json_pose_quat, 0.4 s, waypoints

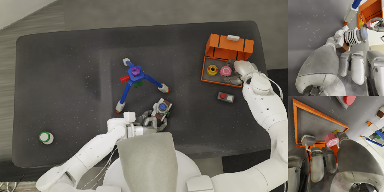R 518 -396 56, 14 36 -92, -90 43 3, 44, tips -52 -71 198, -49 -124 197, -23 -77 97, -4 -81 91, 15 -88 82. L 360 -60 28, 76 -57 -31, -59 -81 2, 59, tips -51 64 200, -50 137 199, -21 75 100, -1 76 94, 18 83 84. Camera 75 26 1538, 24 -2 -97, -10 -100 0
{"right": {"position": [0.518, -0.396, 0.056], "rotation": [0.157, -0.519, 0.832, 0.118], "gripper": 0.044, "thumb": [-0.052, -0.071, 0.198], "index": [-0.049, -0.124, 0.197], "middle": [-0.023, -0.077, 0.097], "ring": [-0.004, -0.081, 0.091], "little": [0.015, -0.088, 0.082]}, "left": {"position": [0.360, -0.060, 0.028], "rotation": [0.190, 0.772, -0.245, 0.555], "gripper": 0.059, "thumb": [-0.051, 0.064, 0.200], "index": [-0.050, 0.137, 0.199], "middle": [-0.021, 0.075, 0.100], "ring": [-0.001, 0.076, 0.094], "little": [0.018, 0.083, 0.084]}}

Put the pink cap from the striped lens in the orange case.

{"right": {"position": [0.518, -0.396, 0.042], "rotation": [0.157, -0.520, 0.832, 0.118], "gripper": 0.031, "thumb": [-0.052, -0.070, 0.198]}, "left": {"position": [0.360, -0.061, 0.028], "rotation": [0.189, 0.772, -0.244, 0.556], "gripper": 0.043, "index": [-0.050, 0.136, 0.200]}}
